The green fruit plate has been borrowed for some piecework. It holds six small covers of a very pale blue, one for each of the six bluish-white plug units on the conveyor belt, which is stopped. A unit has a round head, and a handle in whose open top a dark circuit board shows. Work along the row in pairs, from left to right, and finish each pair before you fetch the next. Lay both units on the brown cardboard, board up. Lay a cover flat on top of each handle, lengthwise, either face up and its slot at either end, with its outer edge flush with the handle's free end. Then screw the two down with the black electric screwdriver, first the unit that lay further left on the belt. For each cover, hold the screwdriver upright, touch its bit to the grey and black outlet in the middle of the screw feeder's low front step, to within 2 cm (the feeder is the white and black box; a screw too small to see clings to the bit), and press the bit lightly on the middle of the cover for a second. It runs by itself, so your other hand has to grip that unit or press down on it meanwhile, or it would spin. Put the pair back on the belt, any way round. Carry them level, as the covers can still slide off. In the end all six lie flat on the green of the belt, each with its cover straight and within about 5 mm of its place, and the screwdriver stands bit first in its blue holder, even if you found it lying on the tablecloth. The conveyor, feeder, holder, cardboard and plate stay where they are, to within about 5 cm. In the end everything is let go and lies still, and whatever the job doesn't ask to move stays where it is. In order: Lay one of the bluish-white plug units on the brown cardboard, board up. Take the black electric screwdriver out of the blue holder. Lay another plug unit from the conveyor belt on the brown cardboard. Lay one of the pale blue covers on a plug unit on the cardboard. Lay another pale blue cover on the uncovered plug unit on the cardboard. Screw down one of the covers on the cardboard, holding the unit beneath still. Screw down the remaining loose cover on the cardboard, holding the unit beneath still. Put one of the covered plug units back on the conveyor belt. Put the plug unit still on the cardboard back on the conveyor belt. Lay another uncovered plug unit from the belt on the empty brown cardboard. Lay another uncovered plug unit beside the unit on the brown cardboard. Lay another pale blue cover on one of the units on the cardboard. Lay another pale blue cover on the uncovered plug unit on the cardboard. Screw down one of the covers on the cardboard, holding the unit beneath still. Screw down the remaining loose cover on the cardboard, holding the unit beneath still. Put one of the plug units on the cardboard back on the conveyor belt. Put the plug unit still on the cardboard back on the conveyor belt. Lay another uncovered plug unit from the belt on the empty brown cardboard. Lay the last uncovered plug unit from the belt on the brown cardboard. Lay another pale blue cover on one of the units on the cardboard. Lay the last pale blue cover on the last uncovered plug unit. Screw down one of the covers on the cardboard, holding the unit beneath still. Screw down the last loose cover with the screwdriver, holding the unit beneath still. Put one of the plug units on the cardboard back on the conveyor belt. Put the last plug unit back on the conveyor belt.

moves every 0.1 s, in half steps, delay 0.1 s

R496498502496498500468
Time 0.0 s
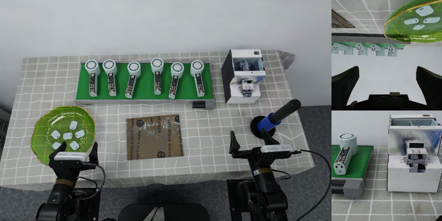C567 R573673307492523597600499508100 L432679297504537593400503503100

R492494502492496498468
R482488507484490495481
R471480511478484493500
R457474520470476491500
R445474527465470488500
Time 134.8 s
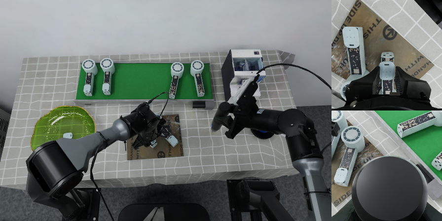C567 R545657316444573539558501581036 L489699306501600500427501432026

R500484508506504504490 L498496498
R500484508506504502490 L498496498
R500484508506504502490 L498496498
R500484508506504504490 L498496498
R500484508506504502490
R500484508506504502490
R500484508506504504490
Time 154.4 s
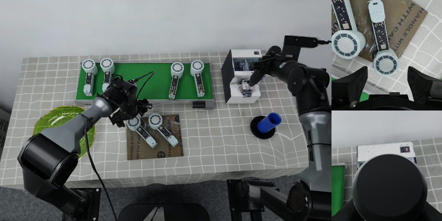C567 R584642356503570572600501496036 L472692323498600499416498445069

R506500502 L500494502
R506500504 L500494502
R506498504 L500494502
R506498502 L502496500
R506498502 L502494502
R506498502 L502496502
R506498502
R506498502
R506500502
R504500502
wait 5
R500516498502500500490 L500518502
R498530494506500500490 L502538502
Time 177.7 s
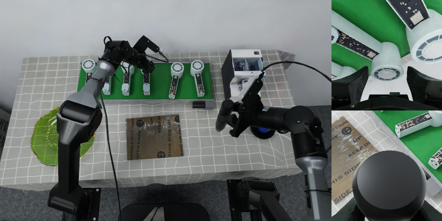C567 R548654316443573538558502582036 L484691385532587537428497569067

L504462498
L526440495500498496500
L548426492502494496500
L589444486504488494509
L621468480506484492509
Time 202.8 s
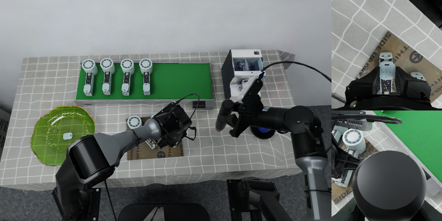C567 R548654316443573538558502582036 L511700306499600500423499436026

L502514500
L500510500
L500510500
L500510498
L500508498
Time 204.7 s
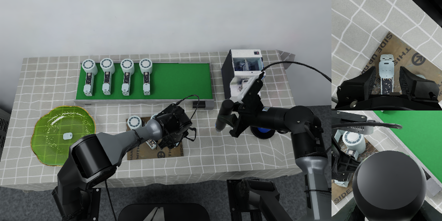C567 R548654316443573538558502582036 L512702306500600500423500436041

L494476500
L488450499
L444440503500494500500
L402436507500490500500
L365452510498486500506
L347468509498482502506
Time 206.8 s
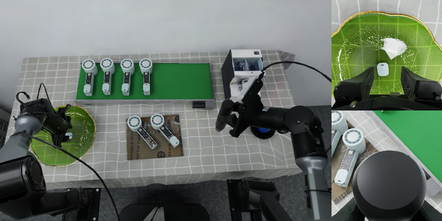C567 R548654316443573538558502582036 L409700310499600497508497400046

L475502515506492498500
L491496514
L495494512
L497494512
L498494510
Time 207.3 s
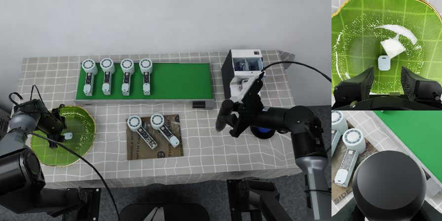C567 R548654316443573538558502582036 L405702310500600498513498401046

L498494510
L498494510
L498494510
L498494510
L498496510
L498496508
L498498504
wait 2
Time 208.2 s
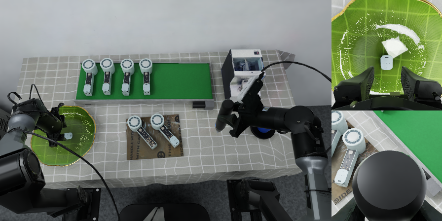C567 R548654316443573538558502582036 L405701311500600500513499401046

hold
L500518500
L500534500
L500546498
L502552492
L504544490
L504536492
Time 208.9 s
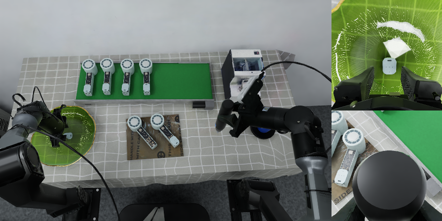C567 R548654316443573538558502582036 L404708312500600501513501401046

L504532492
L506532492
L506522490
L506514490
L507508488496502500470
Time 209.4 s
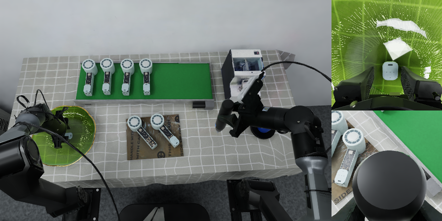C567 R548654316443573538558502582036 L404712313500600501514501401047

L507506488496502500470
L504504490496500500483
L504504490496500498491
L507502488496500498491
L506498490496500500492
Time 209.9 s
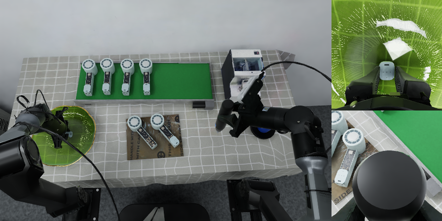C567 R548654316443573538558502582036 L404712313500600501514501401026

L513472489496504500490
L519446489496506500490
L559426485498520500490
L597416481496534500490
L633436476496548500490
L650458471494556500490
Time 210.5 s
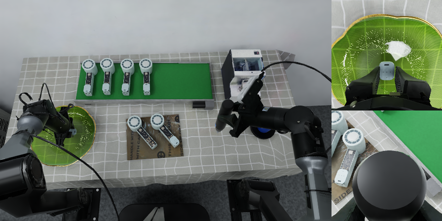C567 R548654316443573538558502582036 L414700312500600502501502400026

L658480471496562502490
L660494466494564502490
L658500463494564502490
L656502465496562504490
L654500471498556504490
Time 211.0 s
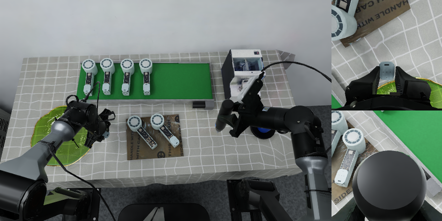C567 R548654316443573538558502582036 L449696309502600502456502410026

L655500475498550504490
L647498475498542504490
L641498475498538504490
L609508479498528504490
L579516484498518506490
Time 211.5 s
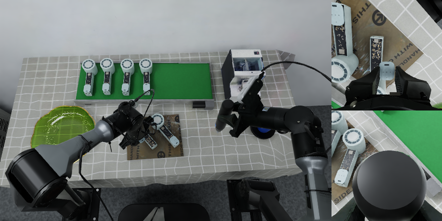C567 R548654316443573538558502582036 L482696306503600502428503431026

L539516488498508506490
L512508493498504506490
L498502494
L494500496
L494500494
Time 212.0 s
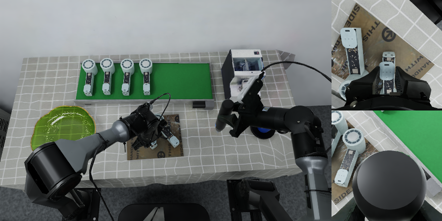C567 R548654316443573538558502582036 L490698305502600501424502435026

L492500494
L494500496
L496502496
L496500496
L496500496
L496500496
L496500496
L496500496
L496500496
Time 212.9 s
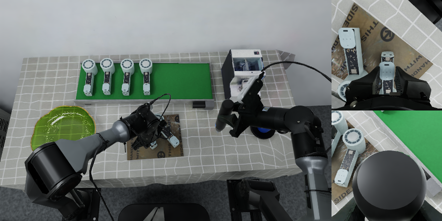C567 R548654316443573538558502582036 L490698304501600500424501435026

hold
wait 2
L500510498
L502520498
L502524498
L502526498
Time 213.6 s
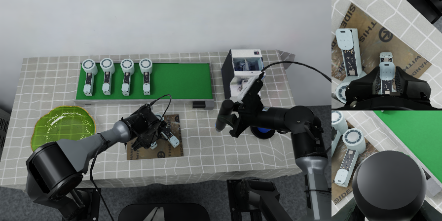C567 R548654316443573538558502582036 L489699304500600500424499436026

L502520500
L502514500
L500508500
L500508500
L500508500
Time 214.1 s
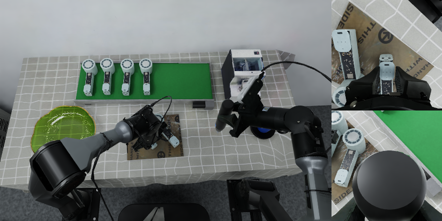C567 R548654316443573538558502582036 L490702304499600499424499436026

L498508500
L500508500
L500508500
L498506500
L500506500
L500506500
L500506500
L500506500
L500506500
L500506500
L498504500
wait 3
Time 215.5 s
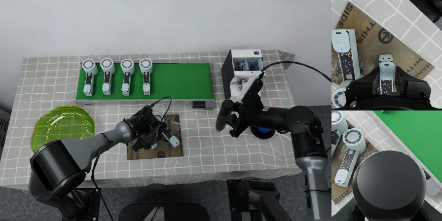C567 R548654316443573538558502582036 L490702304500600500424499436026

hold
R514488511502512502490 L500500500500500500517
R525476521504524504490 L500500500500500500517
R550456540508546506490 L500500500500500500510
R567440559514562509490
R586432578516574507490 L500478500
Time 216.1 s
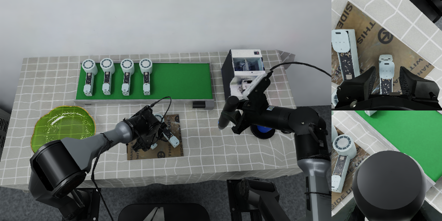C567 R552651319447571547569503573036 L489702304500600500424500436041

R596430591516578505490 L500456502
R605436603514580503490 L509438530502506498500
R611444615512582503490 L513426557502512498500
R608458623508576500490 L520442585502520500529
R606464627508572498490 L521468601500526502529
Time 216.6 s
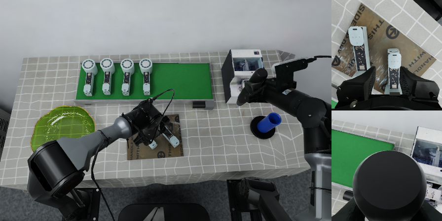C567 R571640337479566572596501528036 L492694309501600501421502438048

R585486604508554498490 L518488591498526504515
R566506581510540496490 L512494575498524504500
R536518548508520496490 L506492540498516502500
R517520529508510496490 L501492518500508502500
R509510516508504494490 L498492506
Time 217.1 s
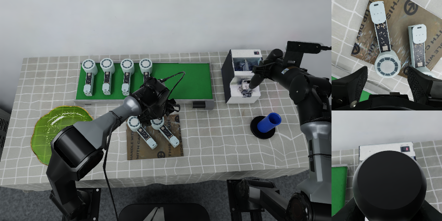C567 R584642353502567575600502496036 L496693325501600501413501450069

R505500514508502494490 L498492502
R505490514508500494490 L498492502
R505486514508500496490 L498492502
R505486512508500496490 L498492502
R505488512508500494490 L498492502
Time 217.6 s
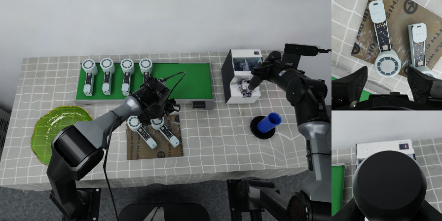C567 R584644353503567575600502495036 L496693325500600501413501451069

R505488512506500494490 L498494502
R505486512506500494490 L500496502
R505488512506500496490
R505488512506500496490
R505486512508500494490
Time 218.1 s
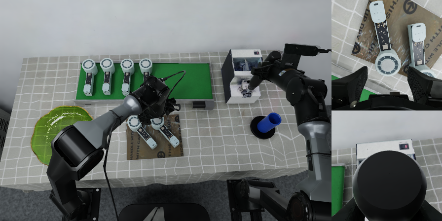C567 R584644353502567575600502495036 L496692325500600501413500451069

R505486512508500494490
R505486512506500494490
R505486512508500496490
R505486512508500496490
R505486512506500494490
R505486512506500494490
R505486512508500494490
R505486512508500494490
R505486512508500494490
R505486512508500494490
R505486512506500494490
R505486512506500494490
R506486510508500496490
R506486510508500496490
R511494521508504494490 L500518500
R515502529508506494490 L500538500
R515512529506506494490 L500552500
R509520522506504494490 L500558500
R505512514506500494490 L502548502
R503502512506500496490 L502536502
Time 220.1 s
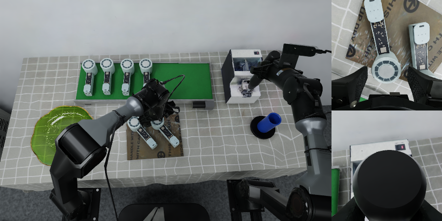C567 R586647355505566575600502492036 L495699325499600500413499451069

R504502510504500496490 L502520502
R504502510504500496490 L502512500
R504476508504500496490 L500506500500500498468
R504450508504500496490 L500504500500500498468
R473432487504486496490 L500504498500500498482
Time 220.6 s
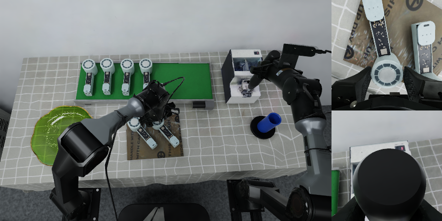C567 R586646355505566575600502492036 L495701325499600500413499451053

R443420467506470496490 L502504498500500498488
R405448441506450494490 L491530488494500506488
R379474424506436494490 L481558475485500511488
R366496416506428496490 L483554475488500509490
R364510411506424496490 L483550477488500509490
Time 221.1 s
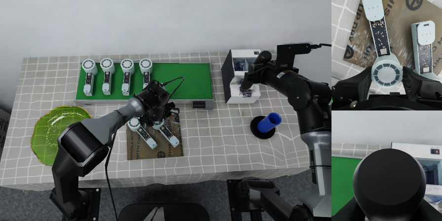C567 R570638346484566574598502519036 L495701325499600500413499451051

R364512411506420496490 L483550477488500509490
R366510412506418496490 L483550477488500509490
R368510412506416498490 L483550477488500509490
R370512412506416498490 L483550477488500509490
R372512410506416498490 L483550477488500509490
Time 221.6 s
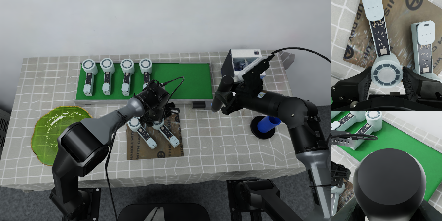C567 R542642327446565554572502570036 L495701325499600500413499451051

R372514410506418500490 L483550479488500509490
R374524412502418500490 L483550477488500509490
R374532414500420498490 L483550477488500509490
R405552435500440498490 L485550479488500509490
R436566457500460500490 L485550479488500509490
